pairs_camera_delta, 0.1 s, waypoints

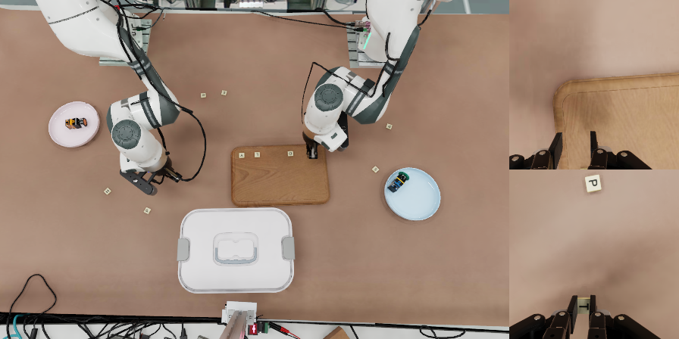R -286 20 1074, 4 30 95, -82 -54 21, 17. L 192 -76 1095, 4 28 96, -3 96 -28, 34. Camera 1082, -1 -30 -95

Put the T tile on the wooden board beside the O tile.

R: position x=+42 y=-13 z=-9 rotation rx=-1.6 ry=-4.1 rz=-11.7 grip=-17 | L: position x=+48 y=-26 z=-3 rotation rx=-0.8 ry=-0.6 rz=+2.8 grip=+1
